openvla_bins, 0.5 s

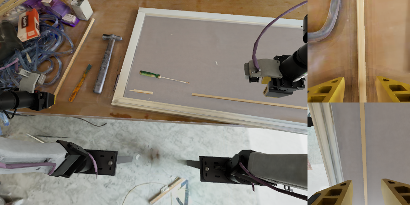R 352 -49 451, 3 36 93, 15 -92 35, 32. L -423 -21 580, 15 -11 98, 98 18 -12, 35. Camera 545, -4 -35 -93

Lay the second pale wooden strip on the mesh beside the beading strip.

128 128 128 128 128 128 86 127 129 131 126 128 126 91
